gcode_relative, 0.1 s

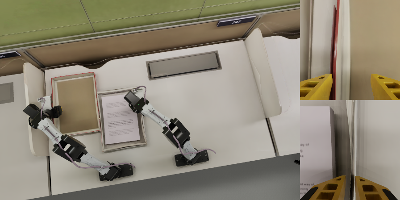R 369 22 55, 25 0 -97, -2 -100 -1, 10. L 433 540 74, 49 -5 -87, -1 -100 6, 46. Camera 81 10 1431, 22 -4 -98, -18 -98 0

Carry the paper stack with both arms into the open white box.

T1 G91 G1 X-0.7 Y0.2 Z-0.2 A-0.1 B0.4 C0.2 S0.0
T2 G91 G1 X0.9 Y2.5 Z-0.2 A0.4 B-0.3 C-0.1 S45.1
